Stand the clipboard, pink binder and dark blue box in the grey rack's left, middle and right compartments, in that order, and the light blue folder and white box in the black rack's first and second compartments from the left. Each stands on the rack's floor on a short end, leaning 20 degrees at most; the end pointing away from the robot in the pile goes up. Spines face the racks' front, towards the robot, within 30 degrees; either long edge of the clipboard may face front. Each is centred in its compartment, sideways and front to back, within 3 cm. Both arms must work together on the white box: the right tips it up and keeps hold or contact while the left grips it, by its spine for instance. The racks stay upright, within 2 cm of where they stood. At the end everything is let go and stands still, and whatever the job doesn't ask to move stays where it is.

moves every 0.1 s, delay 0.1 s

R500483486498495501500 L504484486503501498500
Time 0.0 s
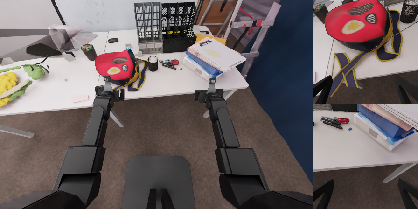C560 R573626352510551585599486497099e580603232 L435624352489551585598517502099e430603232

R501468472495491502500 L508468471505502497500
R510451466497490500500 L511457462508503496500
R513453464497490500500 L510454463509503495500
R508453465498490501500 L509452465509503496500
R507454465497490501500 L509451464509503497500
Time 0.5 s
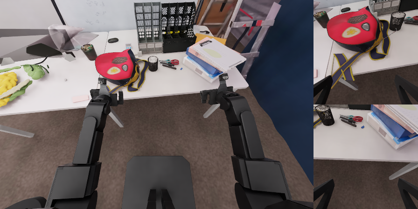C560 R572608337489560579598495517099e591600225 L441608337497544590600509499099e430603218

R507455465497490500500 L509453463508503496500
R508455466497490499500 L509453463508503496500
R506456465496490500500 L508453463509503497500
R506457465496490500500 L509453462509503497500
R506473479499495498500 L506464471506502498500
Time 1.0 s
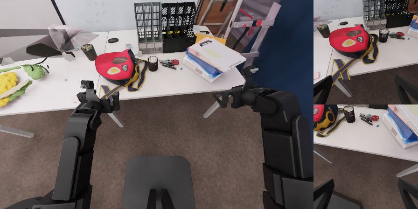C560 R573586319470566569593503538099e604593219 L446588319504533594600502495099e430600204

R506491493501500497500e518486494 L504474481505502498500
R501503497e513490495 L502482488504501499500
R501507495497499498500 L501488488
R500506497 L501490490502501500500
R499505498 L501490492
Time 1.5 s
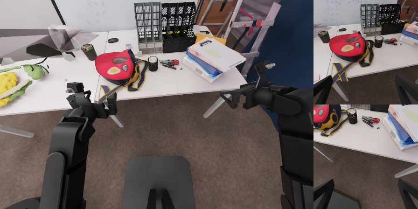C560 R575583318472565571593500537099e611588218 L448580313507528596600501493099e430599197

R500504498e511491498 L500492492
R500503498e512490497 L500492493501500499500
R501502498 L500492493
L501493493501501500500
L500495495
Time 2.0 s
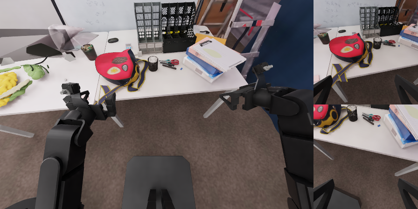C560 R575584317472567569593500537099e613586217 L449577311508527596600500492099e430598196

L499497497
L499498498
L499498498
L499498498
L499498498
